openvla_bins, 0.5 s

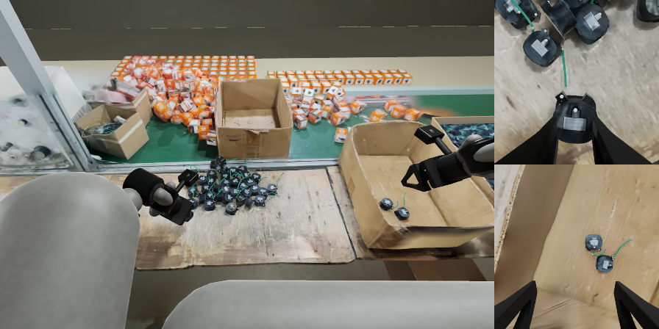R 440 39 635, -14 33 93, 95 -22 22, 66. L -187 149 726, 16 44 89, 88 34 -32, 27. Base. Camera 696, 0 -70 -72

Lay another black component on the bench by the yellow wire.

128 128 128 128 128 128 191 73 129 124 128 109 110 21 128 128 128
